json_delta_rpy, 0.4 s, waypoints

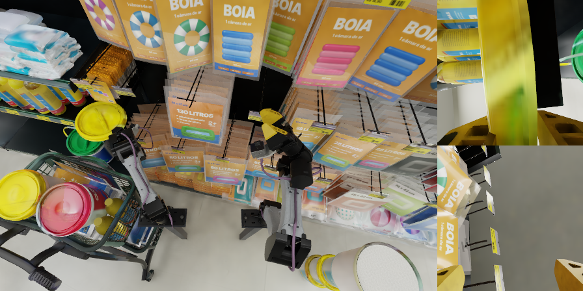R 161 -132 1386, 30 74 61, -93 8 37, 65. L 456 552 852, 63 76 -12, -7 -10 -99, 23. Camera -172 2 1838, 49 -2 -87, 1 -100 2

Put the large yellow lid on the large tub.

{"right": {"position": {"x": 0.3, "y": 0.3, "z": 0.3}, "rotation": {"roll": 0.4, "pitch": 0.0, "yaw": -0.2}, "grip": 0.70}, "left": {"position": {"x": -6.0, "y": 0.0, "z": 36.0}, "rotation": {"roll": -0.1, "pitch": 0.9, "yaw": 0.3}, "grip": 0.00}}
